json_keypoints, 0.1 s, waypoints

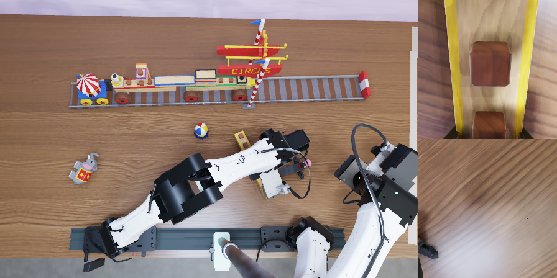R 162 -381 167, 33 -26 -91, -63 -77 -1, 70. L 207 -149 26, 1 0 -100, -42 91 0, 31. Camera 40 21 912, 28 -2 -96, 0 -100 2
{"right": {"points": [122.6, -350.2, 276.2, 190.5, -346.0, 167.5, 133.2, -415.9, 166.5]}, "left": {"points": [205.3, -149.5, 146.5, 196.3, -126.2, 26.3, 217.7, -172.7, 26.6]}}

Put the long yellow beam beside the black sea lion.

{"right": {"points": [122.4, -349.6, 276.3, 190.5, -345.3, 167.7, 133.4, -415.4, 166.7]}, "left": {"points": [206.2, -150.8, 140.2, 192.6, -119.4, 20.2, 221.3, -181.6, 20.3]}}
